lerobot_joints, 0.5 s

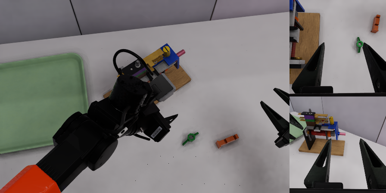R joints -2 65 -30 -32 39 -5, 278 -243 255, 82 57 0, 57 -82 0, 40. L joints -44 111 -97 26 -11 10, 315 -32 179, 36 -68 -64, -88 -48 2, 54. Camera 71 47 912, 36 -5 -93, -14 -99 0
{"right_j1.pos": -2.1, "right_j2.pos": 64.6, "right_j3.pos": -30.0, "right_j4.pos": -31.8, "right_j5.pos": 38.7, "right_j6.pos": -4.6, "right_grip.pos": 43, "left_j1.pos": -44.2, "left_j2.pos": 111.4, "left_j3.pos": -97.2, "left_j4.pos": 25.9, "left_j5.pos": -11.4, "left_j6.pos": 9.5, "left_grip.pos": 58}

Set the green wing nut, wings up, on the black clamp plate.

{"right_j1.pos": -2.1, "right_j2.pos": 64.6, "right_j3.pos": -30.0, "right_j4.pos": -31.8, "right_j5.pos": 38.7, "right_j6.pos": -4.6, "right_grip.pos": 43, "left_j1.pos": -50.2, "left_j2.pos": 111.5, "left_j3.pos": -81.0, "left_j4.pos": 12.1, "left_j5.pos": -5.8, "left_j6.pos": 6.2, "left_grip.pos": 59}
